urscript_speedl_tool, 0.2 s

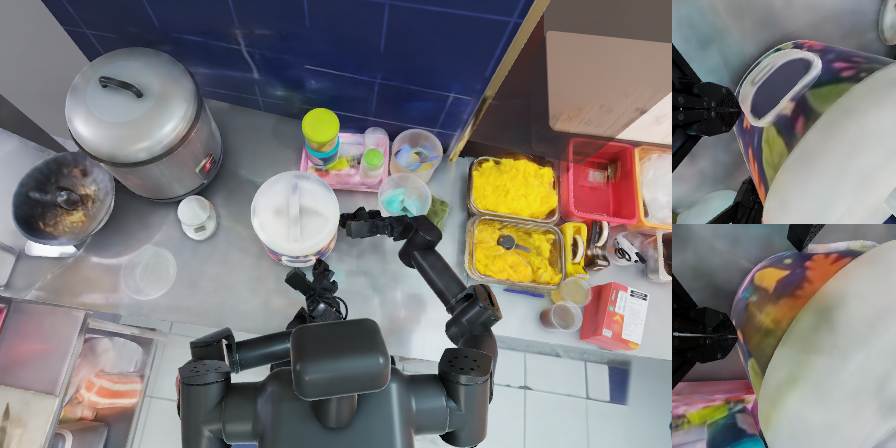R 30 1370 467, -62 71 32, -5 -45 89, 0. L -39 1377 321, -6 69 72, 71 -47 52, 0. Camera 1452, 1 95 31, 100 -1 0

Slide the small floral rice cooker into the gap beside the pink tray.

speedl(in_tool([0.030, 0.014, 0.004, 0.03, 0.06, 0.08]), a=5) # right
rq_move(255) # right
speedl(in_tool([0.037, -0.014, -0.003, 0.00, 0.02, 0.06]), a=5) # left
rq_move(255) # left
